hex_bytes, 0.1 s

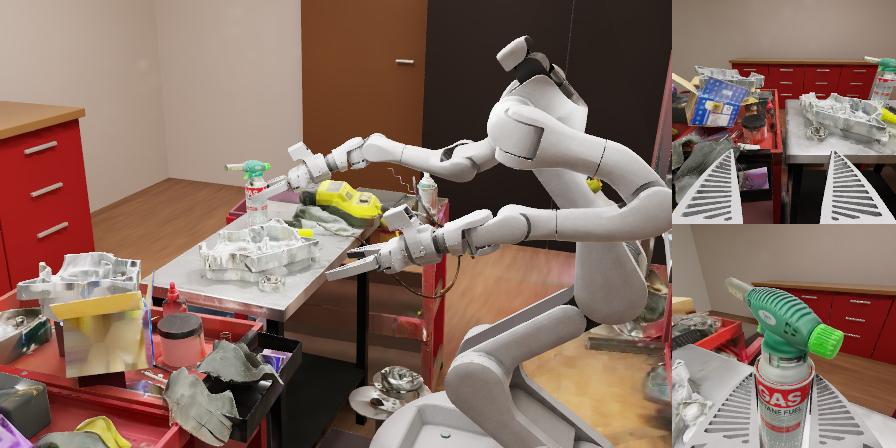R -247 674 2114, -92 38 -6, -6 1 100, 72. L 12 650 1507, -86 37 35, 37 -1 93, 119. Camera 797, 0 34 94, 100 0 0

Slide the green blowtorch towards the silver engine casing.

7EC80580D7FF80A803BDA80080080080080080002C
